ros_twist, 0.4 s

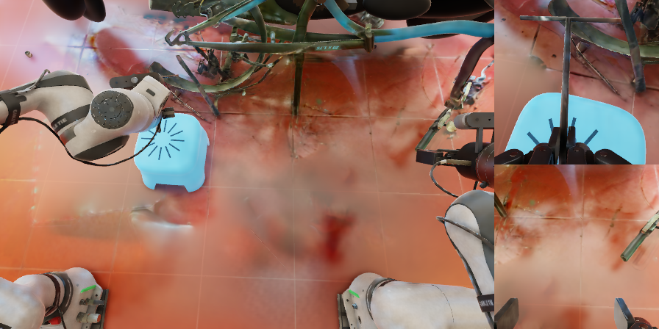R 348 -530 383, 47 0 -88, 1 -100 0, 89. L 501 194 268, 45 9 -89, 17 -99 -1, 11. Camera 85 -87 1034, 33 1 -94, 2 -100 -1

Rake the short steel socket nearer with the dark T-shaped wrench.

right_twist: {linear: {x: 0.000, y: 0.000, z: 0.000}, angular: {x: 0.00, y: 0.00, z: 0.00}}
right_gripper: {position: 0.089}
left_twist: {linear: {x: 0.080, y: 0.263, z: -0.031}, angular: {x: 0.00, y: 0.02, z: 0.13}}
left_gripper: {position: 0.000}
